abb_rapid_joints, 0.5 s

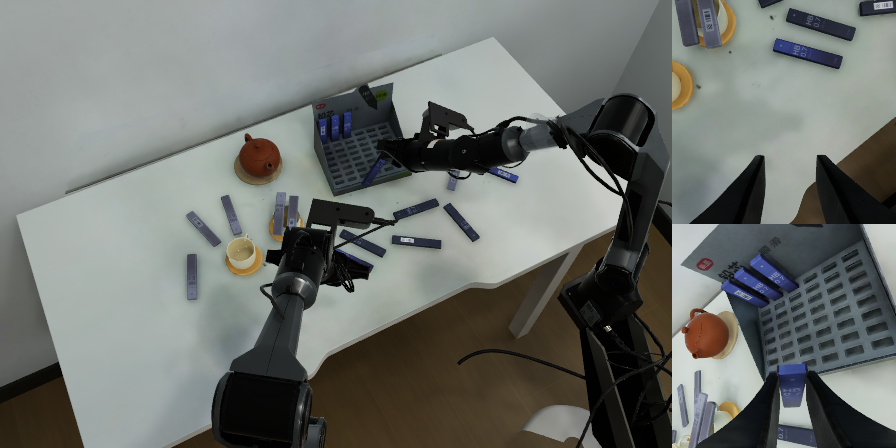R joints 40 103 -52 50 -12 1, 415 -99 125, 72 27 -64, -23 -78 -58, 17. L joints -26 72 -46 -1 47 -1, 225 146 166, 29 -22 -93, -61 -79 -1, 31. Camera -250 365 1123, 48 -25 -84, -46 -89 0
T_ROB_R: MoveAbsJ [39.8,102.5,-52.0,50.0,-12.3,1.1], vmax, fine, tool0;
T_ROB_R: g_MoveTo 17.3;
T_ROB_L: MoveAbsJ [-25.9,72.1,-45.9,-0.8,46.9,-1.0], vmax, fine, tool0;
T_ROB_L: g_MoveTo 30.5;

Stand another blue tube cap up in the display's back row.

T_ROB_R: MoveAbsJ [43.8,110.1,-57.4,56.2,-36.6,-15.7], vmax, fine, tool0;
T_ROB_R: g_MoveTo 2.2;
T_ROB_L: g_MoveTo 31.0;
